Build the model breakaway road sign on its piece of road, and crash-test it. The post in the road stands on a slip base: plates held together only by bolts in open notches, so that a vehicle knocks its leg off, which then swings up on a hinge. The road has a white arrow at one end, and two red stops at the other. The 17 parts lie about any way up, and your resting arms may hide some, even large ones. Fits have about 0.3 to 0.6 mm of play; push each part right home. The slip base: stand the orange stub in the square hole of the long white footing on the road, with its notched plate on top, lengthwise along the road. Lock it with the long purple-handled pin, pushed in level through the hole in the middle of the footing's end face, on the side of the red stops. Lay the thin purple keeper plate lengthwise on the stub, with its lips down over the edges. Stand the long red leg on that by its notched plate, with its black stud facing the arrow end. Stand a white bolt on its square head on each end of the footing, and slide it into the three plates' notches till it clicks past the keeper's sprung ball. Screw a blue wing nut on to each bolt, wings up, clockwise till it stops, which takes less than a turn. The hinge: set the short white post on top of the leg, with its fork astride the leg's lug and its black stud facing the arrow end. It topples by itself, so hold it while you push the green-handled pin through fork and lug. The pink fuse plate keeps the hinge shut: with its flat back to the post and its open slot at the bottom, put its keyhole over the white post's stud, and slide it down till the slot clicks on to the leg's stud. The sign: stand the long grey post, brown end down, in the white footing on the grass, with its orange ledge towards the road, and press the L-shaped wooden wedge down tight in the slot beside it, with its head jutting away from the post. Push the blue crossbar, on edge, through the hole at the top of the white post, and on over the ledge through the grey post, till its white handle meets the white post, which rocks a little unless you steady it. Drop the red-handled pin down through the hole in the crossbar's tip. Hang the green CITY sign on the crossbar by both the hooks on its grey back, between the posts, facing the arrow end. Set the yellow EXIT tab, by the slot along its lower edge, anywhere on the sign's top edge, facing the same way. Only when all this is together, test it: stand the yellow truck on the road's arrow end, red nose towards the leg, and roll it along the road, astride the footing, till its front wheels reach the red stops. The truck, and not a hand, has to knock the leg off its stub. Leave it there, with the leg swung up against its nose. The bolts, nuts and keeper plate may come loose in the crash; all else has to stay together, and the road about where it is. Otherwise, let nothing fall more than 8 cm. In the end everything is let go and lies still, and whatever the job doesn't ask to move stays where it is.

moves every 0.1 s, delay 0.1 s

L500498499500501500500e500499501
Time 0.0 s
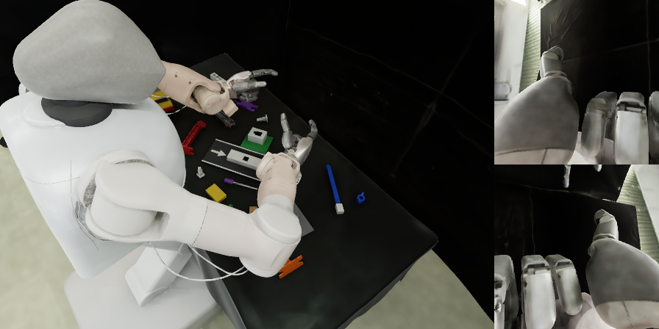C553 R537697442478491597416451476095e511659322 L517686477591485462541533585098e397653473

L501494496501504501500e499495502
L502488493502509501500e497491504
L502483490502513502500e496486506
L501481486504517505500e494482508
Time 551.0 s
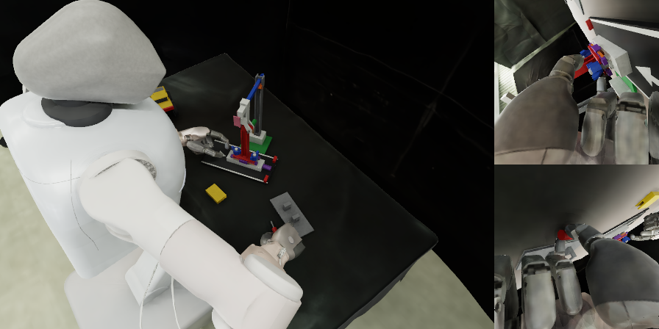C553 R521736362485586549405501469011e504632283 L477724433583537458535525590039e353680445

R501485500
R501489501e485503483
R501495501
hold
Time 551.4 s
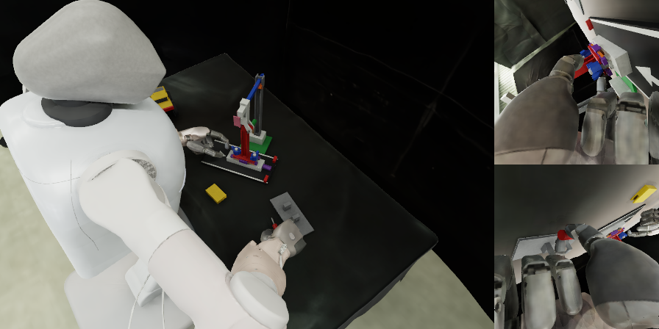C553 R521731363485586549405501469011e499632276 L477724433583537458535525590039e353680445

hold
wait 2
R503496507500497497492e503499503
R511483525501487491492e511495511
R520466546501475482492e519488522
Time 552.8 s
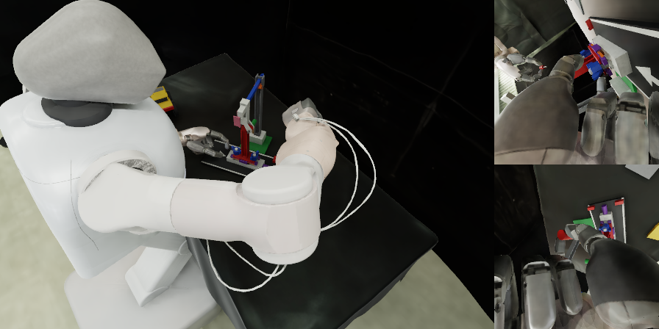C553 R538677418534585540515537408011e513606309 L477724433583537458535525590039e353680445

R501470520496491483492e495483515
R500489506499497494492e498494505
hold
hold
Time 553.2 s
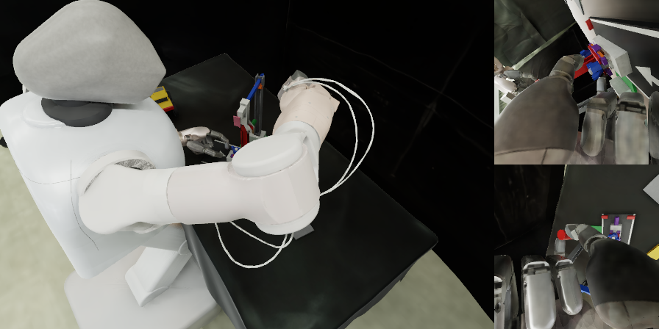C553 R538666425547578540532527409011e511599315 L477724433583537458535525590039e353680445

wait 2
R498499505499499498492e500498505
R493493520498497493492e499493518
R484487537498494486492e496487533
R474483550498491481492e493485544
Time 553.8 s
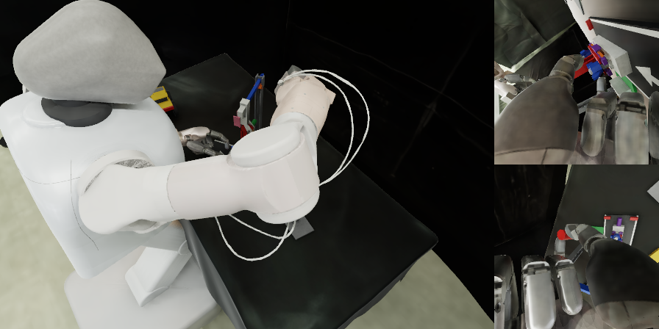C553 R536664431551575541537523410011e510597321 L477724433583537458535525590039e353680445

R464481558499489480492e489486550
R455482560500488481492e485488551
R451485555502489482492e483491547
R456489542502491486492e485494536
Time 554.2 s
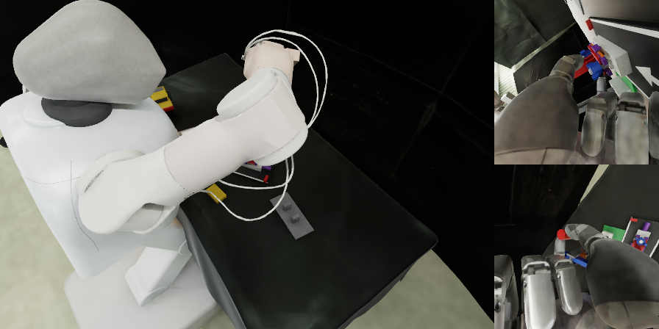C553 R520656455564559550556509418011e506591340 L477724433583537458535525590039e353680445

R471494525501494492492e490497522
R489498509501498497492e496499508
R499499502
hold
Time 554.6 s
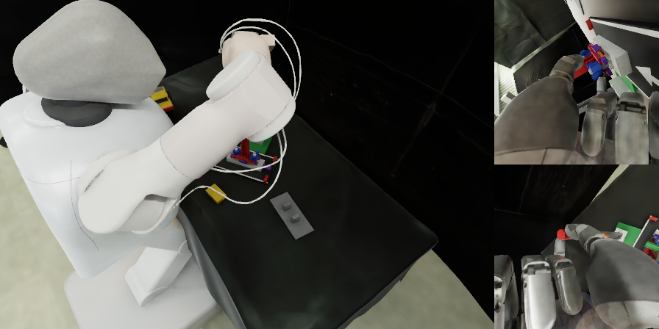C553 R510654464566551555562504422011e502590349 L477724433583537458535525590039e353680446

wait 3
L502492497500503500500e502495508
L502474488499509499500e505482527
L497458481497516500500e506463545
L485455480497518504500e504447551
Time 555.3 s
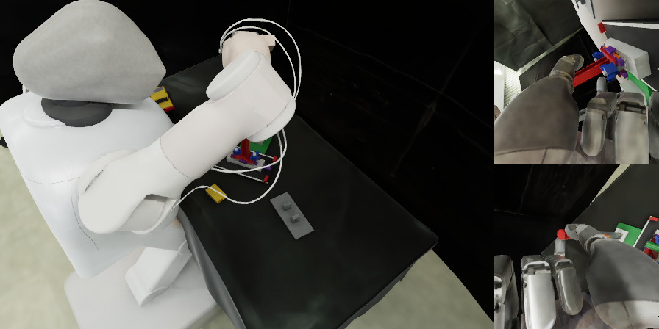C553 R510654464566551555562504422011e502590349 L478716429578535449544526586039e354674453

L474462485497515508500e498440543
L471472492497510509500e493445529
L479485497498505507500e493465514
L492495500500502503500e497486504
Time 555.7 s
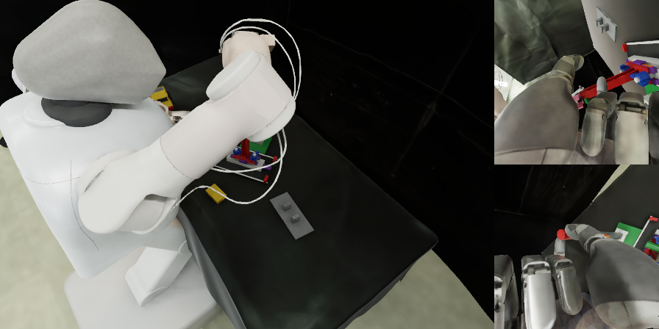C553 R510654464566551555562504422011e502590349 L468702422563539433556536574039e353654468

hold
hold
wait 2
L500501501e501500500
L503503502500500502500e503500501
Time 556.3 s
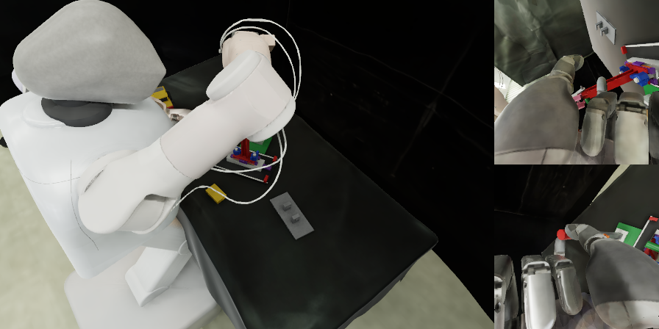C553 R510654464566551555562504422011e502590349 L467701422562540432557537574039e353651470

L506507504499501503500e508501503
L509510507499502504500e512501505
L513511509500502506500e516501506
L516512511501503507500e520500507
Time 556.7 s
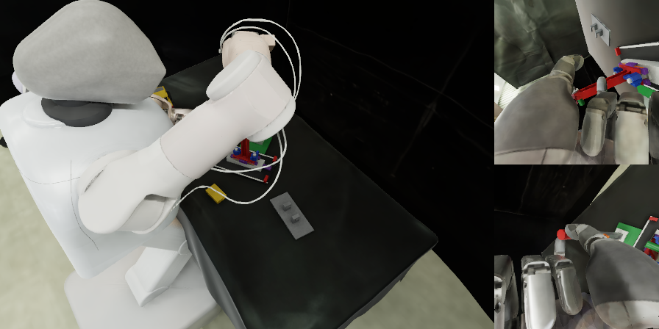C553 R510654464566551555562504422011e502590349 L470705425558543431556541572039e357651471

L517512513501503508500e523497509
L519512516502503509500e525494509
L521509519503504509500e528491510
L522506523504504510500e530487510
